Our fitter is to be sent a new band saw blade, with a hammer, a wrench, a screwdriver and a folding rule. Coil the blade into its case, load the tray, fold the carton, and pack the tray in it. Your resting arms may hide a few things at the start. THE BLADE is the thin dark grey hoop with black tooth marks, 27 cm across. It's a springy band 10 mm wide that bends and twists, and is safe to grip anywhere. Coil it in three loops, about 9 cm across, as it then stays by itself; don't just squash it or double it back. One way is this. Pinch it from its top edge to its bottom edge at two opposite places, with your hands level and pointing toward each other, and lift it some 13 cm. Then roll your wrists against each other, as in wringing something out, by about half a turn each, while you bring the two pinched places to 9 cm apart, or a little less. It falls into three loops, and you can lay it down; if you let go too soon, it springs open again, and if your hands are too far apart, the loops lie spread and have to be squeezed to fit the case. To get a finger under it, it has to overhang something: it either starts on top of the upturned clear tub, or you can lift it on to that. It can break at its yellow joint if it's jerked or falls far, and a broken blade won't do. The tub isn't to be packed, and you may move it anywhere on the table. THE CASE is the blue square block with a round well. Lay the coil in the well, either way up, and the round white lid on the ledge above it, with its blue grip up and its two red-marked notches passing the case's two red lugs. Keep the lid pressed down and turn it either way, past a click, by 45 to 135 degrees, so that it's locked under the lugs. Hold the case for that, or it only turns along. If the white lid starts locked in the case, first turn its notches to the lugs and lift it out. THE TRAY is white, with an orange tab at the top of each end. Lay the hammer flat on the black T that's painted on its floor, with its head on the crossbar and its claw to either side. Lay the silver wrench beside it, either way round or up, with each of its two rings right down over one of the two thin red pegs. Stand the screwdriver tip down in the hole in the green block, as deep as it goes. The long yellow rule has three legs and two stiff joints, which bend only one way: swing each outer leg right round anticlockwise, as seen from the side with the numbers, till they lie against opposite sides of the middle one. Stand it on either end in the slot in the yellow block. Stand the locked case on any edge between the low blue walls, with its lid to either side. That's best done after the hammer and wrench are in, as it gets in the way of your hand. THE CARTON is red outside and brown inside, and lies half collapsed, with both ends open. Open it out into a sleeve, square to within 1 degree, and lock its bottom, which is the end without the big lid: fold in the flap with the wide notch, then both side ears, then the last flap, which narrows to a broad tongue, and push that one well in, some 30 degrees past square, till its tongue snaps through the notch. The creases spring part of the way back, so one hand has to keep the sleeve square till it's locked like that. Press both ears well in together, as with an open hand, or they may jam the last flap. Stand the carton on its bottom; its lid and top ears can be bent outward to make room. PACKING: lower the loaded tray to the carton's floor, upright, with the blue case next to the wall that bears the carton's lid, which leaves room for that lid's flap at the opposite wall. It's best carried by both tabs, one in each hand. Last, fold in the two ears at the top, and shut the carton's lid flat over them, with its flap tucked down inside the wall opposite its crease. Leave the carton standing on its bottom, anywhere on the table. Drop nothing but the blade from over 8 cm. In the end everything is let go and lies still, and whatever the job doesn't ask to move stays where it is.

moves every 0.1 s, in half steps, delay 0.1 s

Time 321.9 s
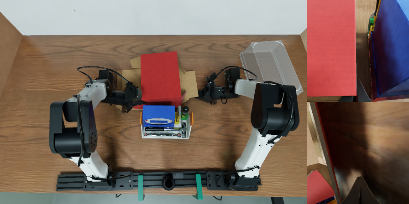C568 R546704342418555513554583489000 L490682325589546500503495400002

R498494501 L499506490503502495499
R498492501 L499506490503502495499
R498492501 L499506492503502495499
R498492501 L501506489503502495499
R498492501 L499506490503502495499
R498492501 L499506490503502495499
R499494503 L499506492503502495499
R499494503 L499506490503502495499
R499494503 L499506492503502495499
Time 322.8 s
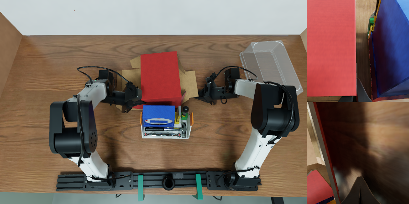C568 R546704341419557513555582489000 L490682325589546500503495400002

R499494503 L499506490503502495499
R499494503 L499506490503502495499
R499494503 L499506492503502495499
R499494503 L499506492503502495499
R499494503 L499506490503502495499
R499494503 L499506490503502495499
R499496503 L501506489503502495499
R499496503 L501506489503502495499
L501506489503502495499
L501506489503502495499
R490496501 L501508491503502501499
R482494502 L503510491502502506499
